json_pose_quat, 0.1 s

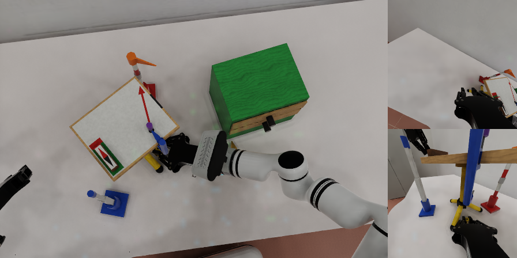R 383 47 25, 45 74 -50, 86 -52 -1, 12. L 341 296 231, 52 -8 -85, 30 -92 27, 27. Camera 171 13 935, 25 -6 -97, -23 -97 0
{"right": {"position": [0.383, 0.047, 0.025], "rotation": [0.247, -0.756, -0.424, -0.434], "gripper": 0.012}, "left": {"position": [0.341, 0.296, 0.231], "rotation": [0.093, 0.944, 0.184, 0.257], "gripper": 0.027}}

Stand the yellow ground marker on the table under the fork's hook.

{"right": {"position": [0.382, 0.047, 0.023], "rotation": [0.249, -0.754, -0.427, -0.433], "gripper": 0.029}}
